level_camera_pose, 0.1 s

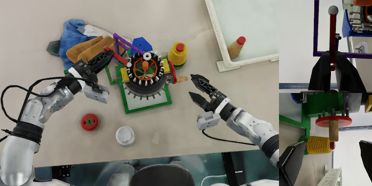R 157 790 230, -73 21 65, -6 -97 25, 73. L -73 655 276, 75 5 66, -1 100 -6, 6. Camera 927, 0 96 26, 100 0 0
R539697307427521565494403525073 L482664319575505566499600494006

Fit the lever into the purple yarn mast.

R539697307427521565494403525074 L483664319575505566499600494000
